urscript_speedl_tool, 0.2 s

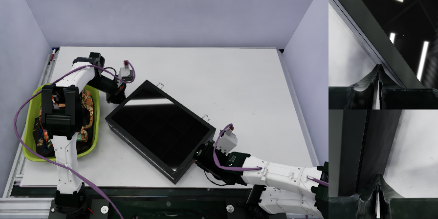R 131 897 341, -9 74 67, 81 45 -38, 0. L -158 881 572, 76 65 -3, 17 -25 -95, 0. Camera 949, 0 85 52, 100 0 0

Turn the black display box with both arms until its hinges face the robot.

speedl(in_tool([0.014, 0.009, 0.012, -0.03, 0.00, -0.03]), a=5) # right
rq_move(253) # right
speedl(in_tool([-0.018, 0.063, -0.008, -0.07, 0.14, 0.62]), a=5) # left
rq_move(255) # left
